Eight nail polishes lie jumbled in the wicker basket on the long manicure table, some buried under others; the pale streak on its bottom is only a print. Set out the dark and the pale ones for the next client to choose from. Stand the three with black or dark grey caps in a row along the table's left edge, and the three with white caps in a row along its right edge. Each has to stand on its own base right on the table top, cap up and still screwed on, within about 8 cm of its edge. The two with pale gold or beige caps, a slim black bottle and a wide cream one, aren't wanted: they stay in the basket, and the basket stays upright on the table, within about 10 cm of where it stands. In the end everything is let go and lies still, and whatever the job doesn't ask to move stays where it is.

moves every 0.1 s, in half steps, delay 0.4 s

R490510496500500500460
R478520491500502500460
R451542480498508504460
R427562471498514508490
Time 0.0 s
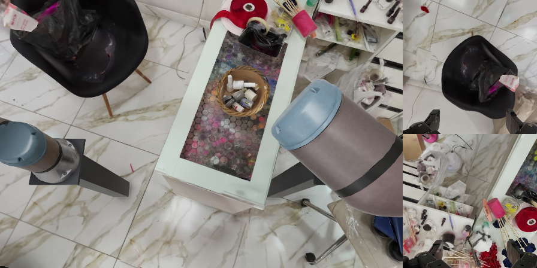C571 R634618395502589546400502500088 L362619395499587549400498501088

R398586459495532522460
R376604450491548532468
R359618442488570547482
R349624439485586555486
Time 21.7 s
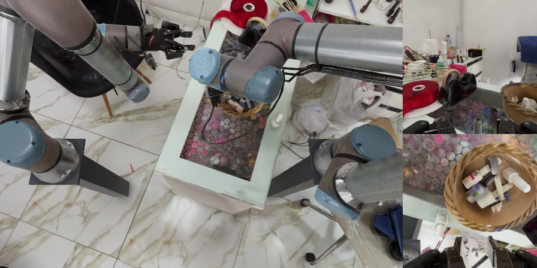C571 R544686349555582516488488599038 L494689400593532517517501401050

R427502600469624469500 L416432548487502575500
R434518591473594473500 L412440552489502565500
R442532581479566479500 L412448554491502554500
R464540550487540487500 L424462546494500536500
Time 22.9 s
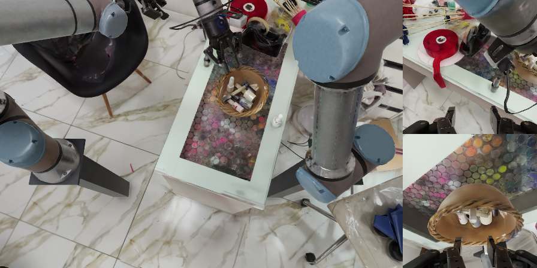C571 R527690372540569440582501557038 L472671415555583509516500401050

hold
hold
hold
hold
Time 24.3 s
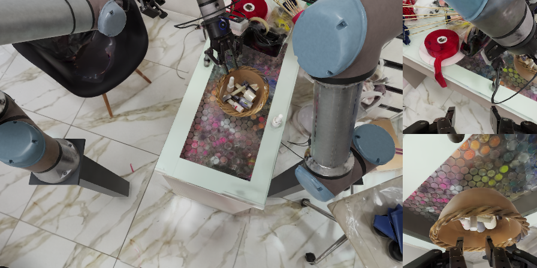C571 R527695372532569436589500545030 L471670415555583510516501401050

R507520482
R507516484
R505512488
R504506492
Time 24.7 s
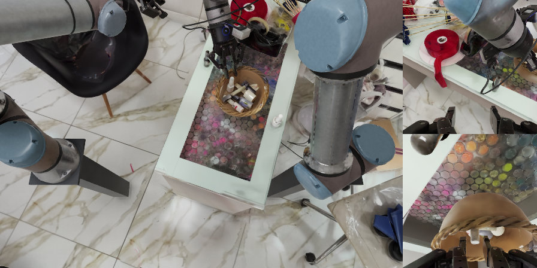C571 R527700371525569432594500534026 L471670415555583510516501401050

R502502494500500500474
R500500496500500500474
R500498498500500500474
hold
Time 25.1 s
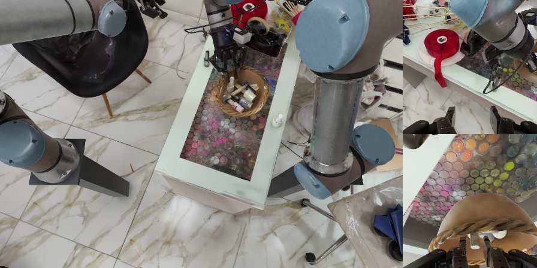C571 R528703369525569432594500534026 L471671415555583510516501401050

R500498498500500500481
R500498498500500500487
R500500498500500500487
R500500500500500500487
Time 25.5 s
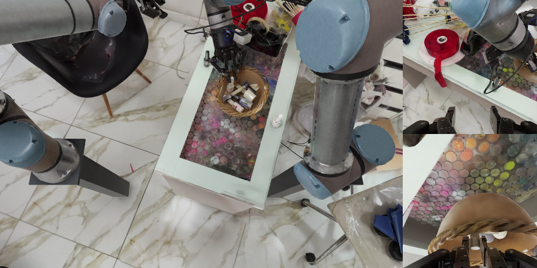C571 R528703369525569432594500534016 L471671415555583510516501401050

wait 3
R500484500
R502466498
R508430492
R511398485
R533384476
R553380470
R588404458506518500490
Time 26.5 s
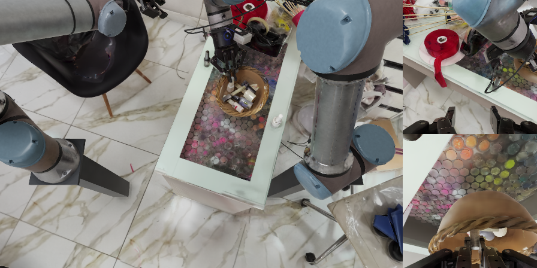C571 R529701368525569432594500534013 L471671415555583510516501401050

R618430446512534497490
R631464440518570495490
R637488440524598493490
R631514440520622493490
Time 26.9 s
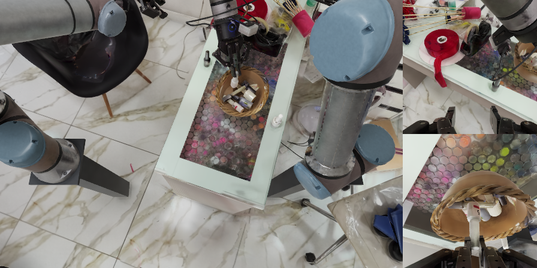C571 R532689366524569432594500533013 L471671415555583510516501401050

R627530442516638493490
R616554447506646496490
R606570451498648498490
R590598460490636502490
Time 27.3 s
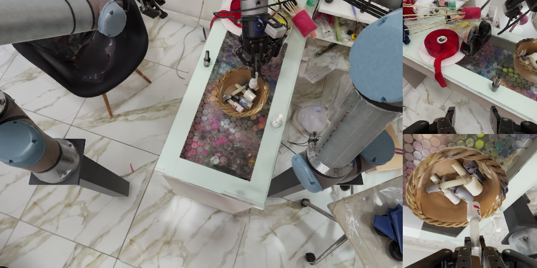C571 R547682360509573432599497510013 L471671415555583510516501401050

R575620466484622505490
R553626478486588505490
R537624484490558504490
R522604489494532502490
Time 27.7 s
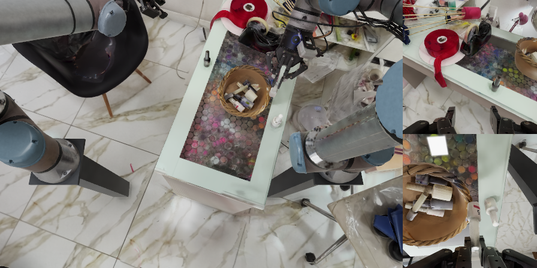C571 R562687353472576441588495453013 L471671415555583510516501401050

R512584493496516502490
R506556496498508500490
R504536498
R500500500500500500490
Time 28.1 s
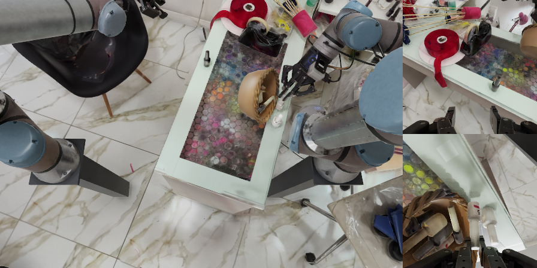C571 R570701350449572453562493422013 L471671415555583510516501401050

hold
R502486500
R502476498
R502468500
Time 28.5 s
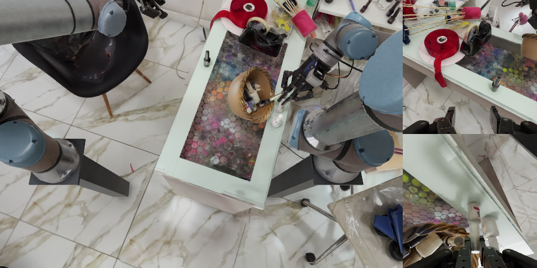C571 R570707349447571455559493419014 L471671415555583510516501401050

R502472500
R502480502
R502488502
R502494502
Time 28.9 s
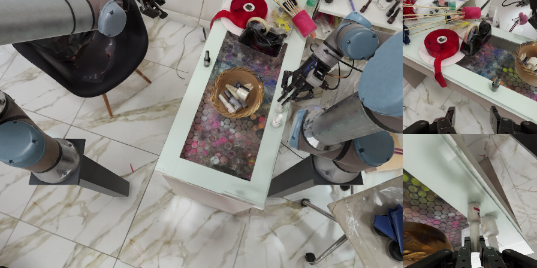C571 R570706349446571455558493419014 L471671415555583510516501401050

hold
hold
hold
hold
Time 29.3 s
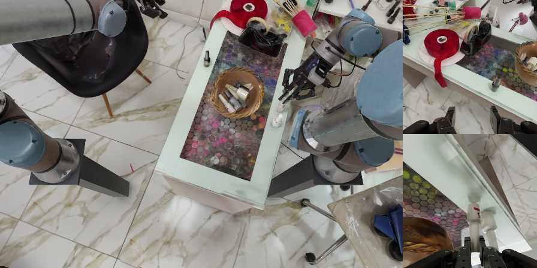C571 R570703349447571455559493419014 L471671415555583510516501401050

R502506502504500504490 L514504489500502500484
R502512502510500506490 L527510479500502502484
R504514502512500507490 L558520451500510504484
R502516502512500507490 L585530428502518508490
R502514502510500506490 L614540401505538514500
